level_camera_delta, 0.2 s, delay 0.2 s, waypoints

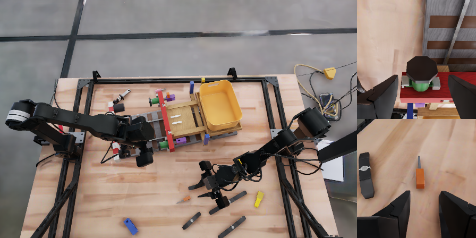R 66 974 143, -75 58 -31, -38 1 93, 29. L -110 890 311, 49 87 11, -22 0 98, 50. Camera 1017, -1 90 43, 100 1 0

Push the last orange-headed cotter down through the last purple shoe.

R501507496499500501501 L500501501500500500499
